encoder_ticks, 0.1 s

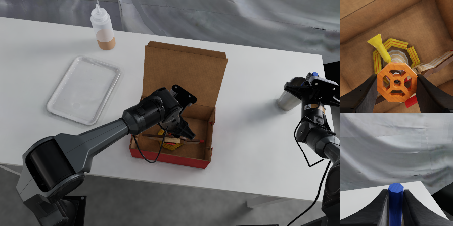R joints -21 106 -49 2 -39 -3, 491 -398 189, 96 -20 -20, -20 -98 1, 15. L joints -46 107 -84 0 61 -15, 293 13 113, 18 -11 -98, -50 -87 1, 43. Camera -2 14 851, 42 2 -91, 14 -99 5
1814,3256,1494,2066,1599,2018,15,1523,3264,1093,2049,2740,1881,43

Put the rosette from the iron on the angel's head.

1814,3256,1498,2062,1599,2023,0,1524,3264,1094,2047,2739,1882,32
